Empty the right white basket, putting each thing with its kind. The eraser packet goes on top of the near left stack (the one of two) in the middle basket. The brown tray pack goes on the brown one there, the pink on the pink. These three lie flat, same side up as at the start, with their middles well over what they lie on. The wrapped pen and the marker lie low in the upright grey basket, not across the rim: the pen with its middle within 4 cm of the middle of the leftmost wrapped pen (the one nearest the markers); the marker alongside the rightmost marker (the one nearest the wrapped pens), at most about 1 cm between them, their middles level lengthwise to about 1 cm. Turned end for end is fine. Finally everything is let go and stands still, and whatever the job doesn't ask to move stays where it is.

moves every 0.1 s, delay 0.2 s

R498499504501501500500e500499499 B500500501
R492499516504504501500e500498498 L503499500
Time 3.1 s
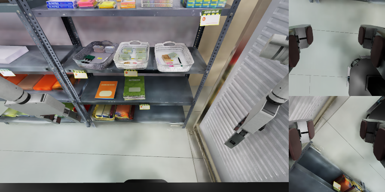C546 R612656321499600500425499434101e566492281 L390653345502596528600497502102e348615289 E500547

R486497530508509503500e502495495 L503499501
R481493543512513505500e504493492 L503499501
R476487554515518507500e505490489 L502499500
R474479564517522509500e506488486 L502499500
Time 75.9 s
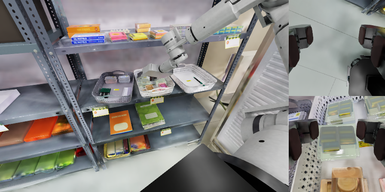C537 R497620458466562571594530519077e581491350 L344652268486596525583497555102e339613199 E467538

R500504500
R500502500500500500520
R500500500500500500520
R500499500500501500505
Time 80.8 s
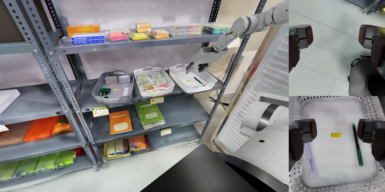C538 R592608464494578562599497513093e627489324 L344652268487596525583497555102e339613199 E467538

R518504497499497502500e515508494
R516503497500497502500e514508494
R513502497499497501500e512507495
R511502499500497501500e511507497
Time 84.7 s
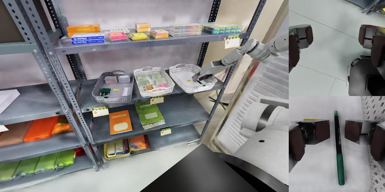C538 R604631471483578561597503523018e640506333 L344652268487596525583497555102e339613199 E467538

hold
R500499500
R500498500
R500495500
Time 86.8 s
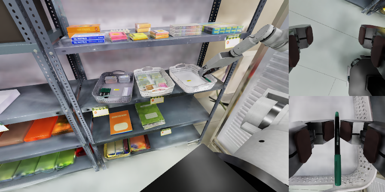C538 R607613461483578561597503523018e640496319 L344652268487596525583497555102e339613199 E467538

R503490490
R502490491
R502491492
R503491491
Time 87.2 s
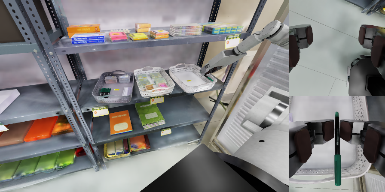C538 R608610458483578561597503523018e640495315 L344652268487596525583497555102e339613199 E467538

R503491491
R502494495
R501498499
hold
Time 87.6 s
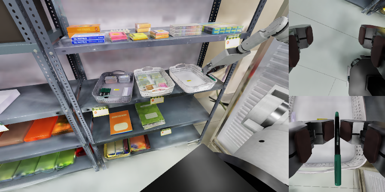C538 R609606454483577561597503523018e640493310 L344652268487596525583497555102e339613199 E467538

hold
R494495500e496496501
R479484499e487488498
R458472497501501501500e475479495
R437464492e464471492
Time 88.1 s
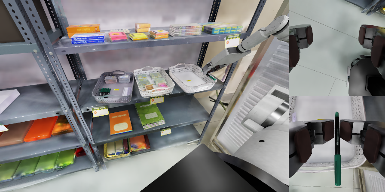C538 R607604454483577561597503523018e638491310 L344652268487596525583497555102e339613199 E467538

R419466483500499500500e454468491
R404474474500498500500e445468490
R396488462498497500500e439470489
R397504451496496498500e437475489
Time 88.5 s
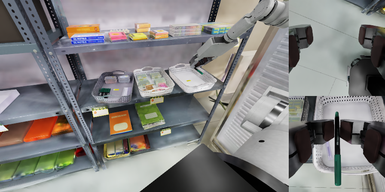C538 R571590447482577561597506522018e619479306 L344652268487596525583497555102e339613199 E467538

R405519443495496497500e438481490
R417528440495496497500e443487490
R435532443494497496500e451492492
R455529454495497497500e462496494
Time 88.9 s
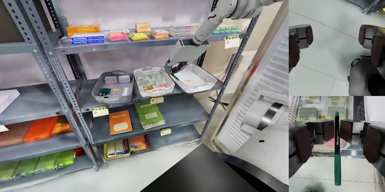C538 R534594427481581556597506525018e597470302 L344652268486596525583497555102e339613199 E467538

R475519471498498498500e478498495
R492507489e492499498
hold
hold
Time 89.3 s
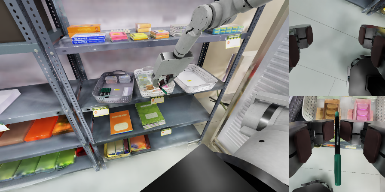C538 R518604410482585550596504527018e583468300 L344652268487596525583497555102e339613199 E467538

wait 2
R498499504e497500503
R492496516501503500500e486501508
R483493529503508501500e471503512
R470492538504509502500e457506516
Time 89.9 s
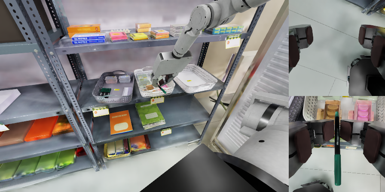C538 R517603412483584551597504526018e581469301 L344652268487596525583497555102e339613199 E467538

R455492541504509503500e448511519
R440496538505510505500e442516520
R425502530504508506500e440522519
R414509518503506507500e441527518
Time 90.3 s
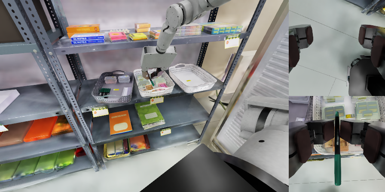C538 R498598431487579560599510509018e560473309 L344652268486596525583497555102e339613199 E467538

R410514506502505509500e445529514
R412519495500503510500e452530510
R423520489499502509500e461528508
R441517487498501506500e471522505
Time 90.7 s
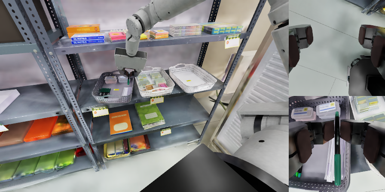C538 R460602436482575564597523501018e538484315 L344652268486596525583497555102e339613198 E467538

R465511490499501504500e483514502
R487505496e494505501
R498501498
hold
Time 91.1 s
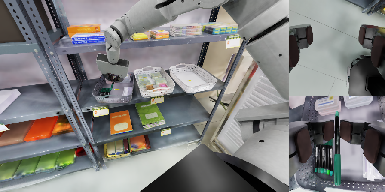C538 R443607432478574563595530499018e528491317 L344652268486596525583497555102e339613199 E467538

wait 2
R494518501e490510504
R483551499500501500500e472529507
R482559495e468534505
R491532495e483518502
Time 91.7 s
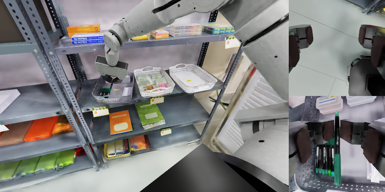C538 R440616433478574563595531497018e525494318 L344652268487596525583497555102e339613199 E467538

R498506499
hold
hold
hold
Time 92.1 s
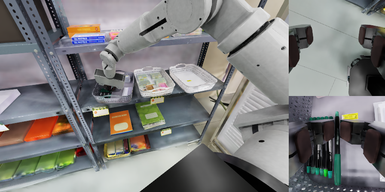C538 R437625431478575563596529498018e518501319 L344652268486596525583497555102e339613199 E467538

R497504501
R494509502500501500500
R496508501
R497506500
R499503500499500500515e503501508
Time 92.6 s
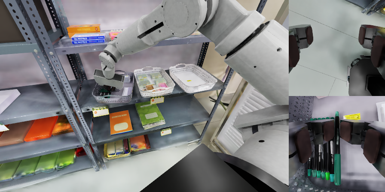C538 R436627432478574563595530497018e517502320 L344652268486596525583497555102e339613199 E467538

R500501500499500500515e505499509
R499500500
R500499500500500500505
R500496500500500500505
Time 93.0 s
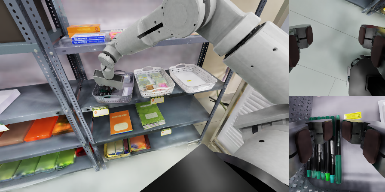C538 R435627432479575563595530497024e518503321 L344652268486596525583497555102e339613199 E467538

R500494499500500500506
R500490500500500500505
R500487500e509493506
R500487500e509493506
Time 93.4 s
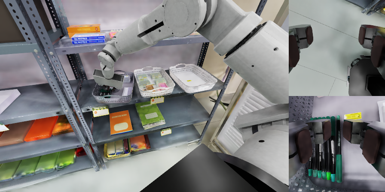C538 R436626432479575563595530497034e519502321 L344652268486596525583497555102e339613199 E467538

R501487498
R504487498
R504488499501500500505
R505488499501500500521
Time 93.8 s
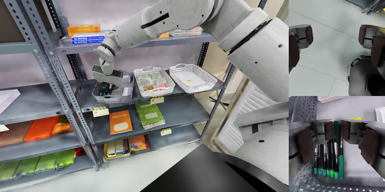C538 R436620432478575563595530497025e521499322 L344652268486596525583497555102e339613199 E467538

R506488498500500500520e511491504
R505489498e511492506
R504489497500500500522
R505488497500500500521
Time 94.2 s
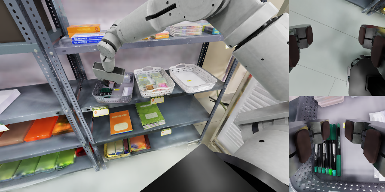C538 R438615431479575563595530497043e525495321 L344652268486596525583497555102e339613199 E467538

R505489498
R506489498500500500521
R507488498500500500519
R506488498
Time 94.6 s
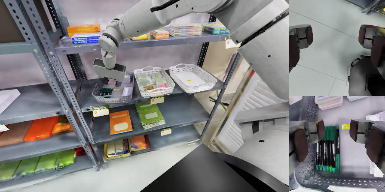C538 R441611430479575563595530496074e528492321 L344652268486596525583497555102e339613199 E467538

R506489498500500500520
R507488497500500500517e512491502
R507489498500500500505e512492503
R505489497500499500509
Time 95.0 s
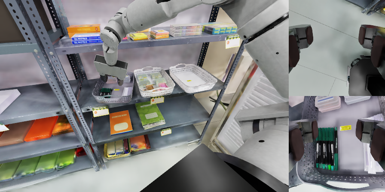C538 R443607429479575563595530497089e531489320 L344652268486596525583497555102e339613199 E467538

R506489497
R506490498
R503494499500500500506
R501498500
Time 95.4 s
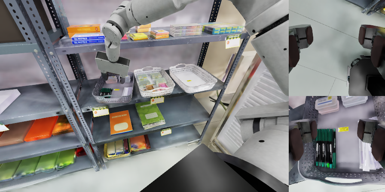C538 R446602427479575563595530497096e535486320 L344652268486596525583497555102e339613199 E467538

hold
hold
R500499500500500500505
hold
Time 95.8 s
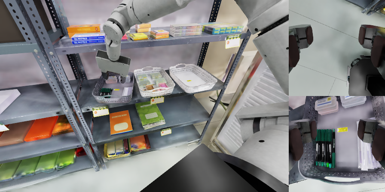C538 R447602427479575563595530497097e536486319 L344652268486596525583497555102e339613199 E467538

hold
hold
hold
hold
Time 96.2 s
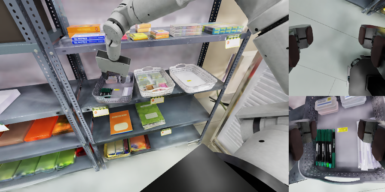C538 R447601427479575563595530497097e536486319 L344652268486596525583497555102e339613199 E467538

hold
hold
hold
hold
